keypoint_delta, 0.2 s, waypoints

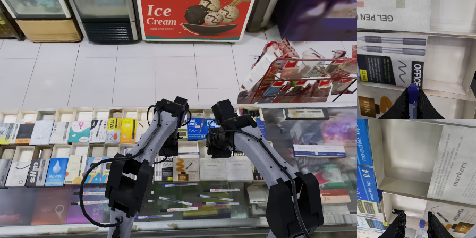R 124 839 335, -24 96 11, 9 14 -99, 23. L -30 862 324, -7 98 -16, -4 16 99, 8. Camera 934, 1 88 48, 100 -1 0

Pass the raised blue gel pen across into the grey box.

R503480493481498479499498492 L475477510480498513473503529
